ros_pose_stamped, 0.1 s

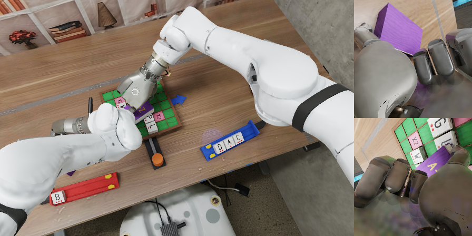R 596 -2 81, 49 14 -86, 27 -96 -1, 76, tips -74 -122 232, -71 -214 231, -30 -138 133, -6 -138 135, 8 -150 123. L 504 264 32, -55 65 -52, 77 64 -1, 92, tips -80 114 220, -83 225 219, -35 150 122, -17 156 123, 5 158 114. Camera 173 11 783, 41 -15 -90, -35 -94 0
right_pose: {position: {x: 0.5964, y: -0.0019, z: 0.0815}, orientation: {x: -0.956, y: -0.133, z: -0.259, w: 0.040}}
right_gripper: {position: 0.0758}
right_thumb: {thumb_x: -0.0737, thumb_y: -0.1216, thumb_z: 0.2316}
right_index: {index_x: -0.0711, index_y: -0.2142, index_z: 0.2309}
right_middle: {middle_x: -0.0299, middle_y: -0.1382, middle_z: 0.1334}
right_ring: {ring_x: -0.0062, ring_y: -0.1383, ring_z: 0.1347}
right_little: {little_x: 0.0078, little_y: -0.1498, little_z: 0.1234}
left_pose: {position: {x: 0.5043, y: 0.2643, z: 0.0319}, orientation: {x: -0.372, y: -0.790, z: -0.205, w: 0.443}}
left_gripper: {position: 0.0916}
left_thumb: {thumb_x: -0.0797, thumb_y: 0.1138, thumb_z: 0.2199}
left_index: {index_x: -0.0826, index_y: 0.2245, index_z: 0.2192}
left_middle: {middle_x: -0.0351, middle_y: 0.1502, middle_z: 0.1223}
left_ring: {ring_x: -0.0166, ring_y: 0.1557, ring_z: 0.1227}
left_little: {little_x: 0.0048, little_y: 0.1582, little_z: 0.1139}

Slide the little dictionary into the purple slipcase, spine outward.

right_pose: {position: {x: 0.5955, y: -0.0039, z: 0.0794}, orientation: {x: -0.956, y: -0.133, z: -0.258, w: 0.036}}
right_gripper: {position: 0.0677}
left_pose: {position: {x: 0.5080, y: 0.2645, z: 0.0602}, orientation: {x: -0.378, y: -0.791, z: -0.204, w: 0.436}}
left_gripper: {position: 0.0939}
left_thumb: {thumb_x: -0.0795, thumb_y: 0.1143, thumb_z: 0.2200}
left_index: {index_x: -0.0824, index_y: 0.2241, index_z: 0.2194}
